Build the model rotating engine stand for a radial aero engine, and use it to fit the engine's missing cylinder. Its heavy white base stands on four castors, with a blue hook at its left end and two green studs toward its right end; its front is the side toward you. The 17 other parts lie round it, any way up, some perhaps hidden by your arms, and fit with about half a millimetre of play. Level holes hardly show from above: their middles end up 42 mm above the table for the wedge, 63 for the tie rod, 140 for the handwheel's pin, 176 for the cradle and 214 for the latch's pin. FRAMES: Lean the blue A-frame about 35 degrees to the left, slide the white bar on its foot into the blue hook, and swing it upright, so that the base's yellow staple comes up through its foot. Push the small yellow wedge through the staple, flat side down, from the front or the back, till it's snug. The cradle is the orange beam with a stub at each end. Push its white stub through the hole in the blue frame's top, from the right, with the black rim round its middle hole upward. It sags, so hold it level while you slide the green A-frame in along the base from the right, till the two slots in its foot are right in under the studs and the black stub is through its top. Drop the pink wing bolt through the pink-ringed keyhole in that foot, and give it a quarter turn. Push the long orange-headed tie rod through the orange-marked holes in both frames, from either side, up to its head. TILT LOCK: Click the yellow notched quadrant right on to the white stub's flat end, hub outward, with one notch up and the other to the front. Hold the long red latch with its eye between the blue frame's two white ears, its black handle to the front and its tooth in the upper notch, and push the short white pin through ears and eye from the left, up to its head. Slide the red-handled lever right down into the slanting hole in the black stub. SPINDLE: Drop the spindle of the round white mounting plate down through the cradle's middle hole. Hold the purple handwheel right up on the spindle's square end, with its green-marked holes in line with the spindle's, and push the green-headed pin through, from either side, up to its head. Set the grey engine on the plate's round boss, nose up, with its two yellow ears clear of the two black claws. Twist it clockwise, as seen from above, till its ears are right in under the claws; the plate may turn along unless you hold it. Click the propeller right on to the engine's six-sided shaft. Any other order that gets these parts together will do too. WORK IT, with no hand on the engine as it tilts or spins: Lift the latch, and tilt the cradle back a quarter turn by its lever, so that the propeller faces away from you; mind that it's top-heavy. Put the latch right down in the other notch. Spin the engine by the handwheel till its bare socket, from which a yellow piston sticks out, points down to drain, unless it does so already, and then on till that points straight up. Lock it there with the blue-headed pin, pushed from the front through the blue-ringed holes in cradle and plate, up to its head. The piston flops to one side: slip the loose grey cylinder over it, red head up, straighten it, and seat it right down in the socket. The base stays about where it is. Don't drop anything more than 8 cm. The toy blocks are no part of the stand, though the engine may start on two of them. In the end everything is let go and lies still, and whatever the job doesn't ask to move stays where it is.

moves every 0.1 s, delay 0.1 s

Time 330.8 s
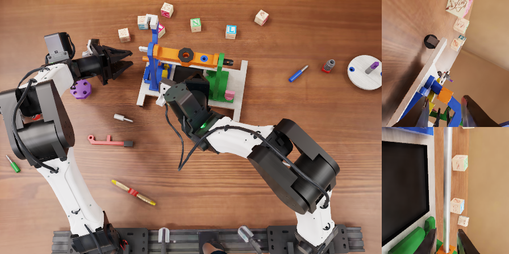C573 R505702353505544590507410544018 L457705367584531544508412547029

hold
hold
hold
R497493490 L503503502506507506483
R495486480500500501500 L507506505512514513483
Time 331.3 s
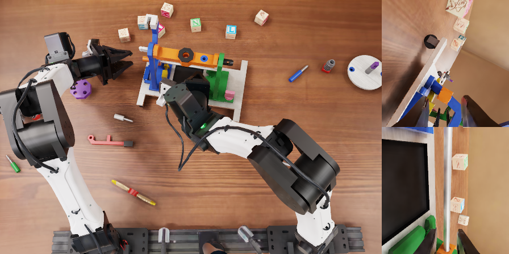C573 R505702352506545589506411544018 L457705367585532542508414550021

R502467469500501505500 L509505506524524518478
R512453464500503508500 L512506503533531521486
R531444468499507512500 L515505501535529518500
R543444475498510515500 L515504500533525514500
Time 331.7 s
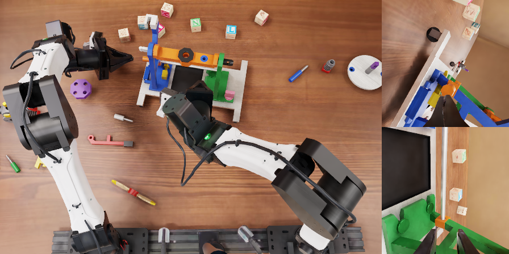C573 R509689339505548588509412548018 L459704368588539527530410533000

R554454479496512517500 L511504499523517509500
R559463483494513518500 L507507500515510505500
R564473485493514520500 L505508500508506503500
R562478484493514522500 L506508498503504501500
